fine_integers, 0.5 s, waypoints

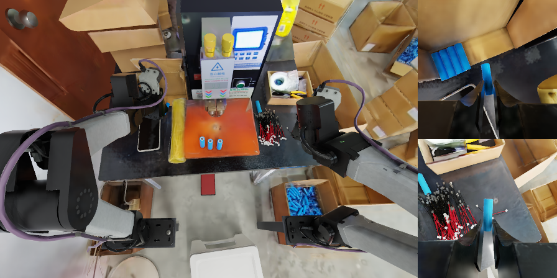R 304 -239 100, 73 -34 -59, -36 -93 9, 14. L 408 221 53, 70 -34 -63, -34 -93 13, 14. Camera 28 70 642, 40 -1 -92, -2 -100 1
30384,-23890,10028,25672,-4243,12719,1355,40775,22120,5307,25879,-3661,11931,1395

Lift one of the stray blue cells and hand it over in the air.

27081,-19711,19772,22480,6223,17771,0,30450,23727,16960,30591,2318,6886,0
